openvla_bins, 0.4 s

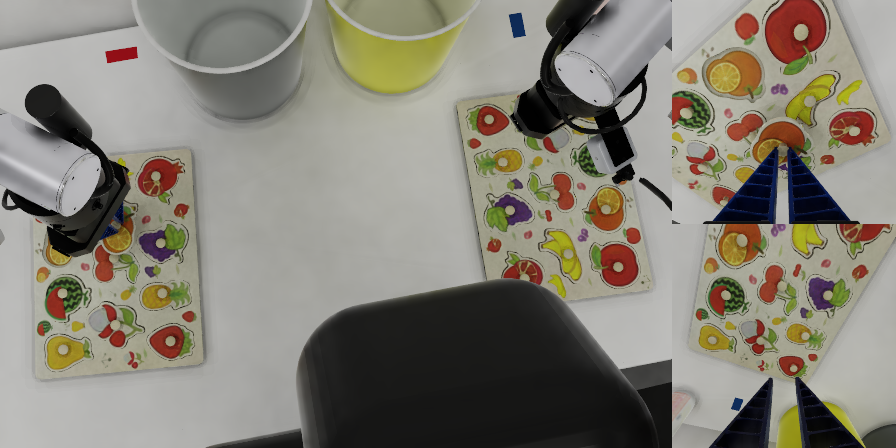R 253 -129 1049, 0 21 98, -85 52 -11, 25. L -286 0 1080, 0 20 98, 47 -86 18, 11. Camera 1112, 0 -21 -98

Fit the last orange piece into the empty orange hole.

128 128 128 128 128 128 62 96 134 132 128 135 166 0
